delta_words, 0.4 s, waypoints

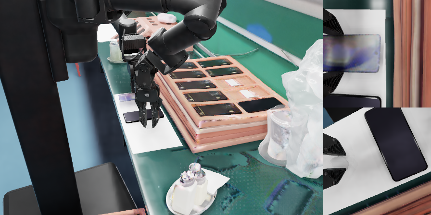R -42 633 946, 1 100 1, 99 -1 -14, 25. L -114 639 1179, 0 100 0, 29 0 -96, 69. Camera 674, 0 51 86, 100 0 0

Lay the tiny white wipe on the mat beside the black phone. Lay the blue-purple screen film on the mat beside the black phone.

R left 5 down 24 away 5 tipaway 0 open 25 L right 1 down 28 near 11 tipaway 0 open 18
